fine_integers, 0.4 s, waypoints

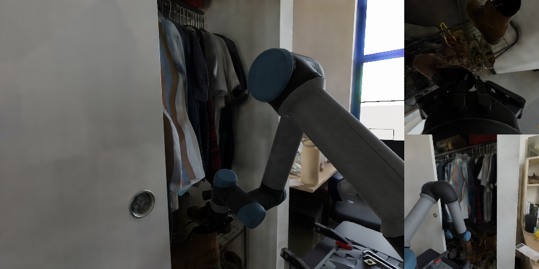R 597 96 -87, 38 -15 -91, -35 -94 1, 14. Camera 23 579 395, 79 -60 -11, -60 -80 -3
59728,9559,-8727,29463,-5275,6345,1418

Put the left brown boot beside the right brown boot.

59816,9735,-6242,29466,-5269,6430,17
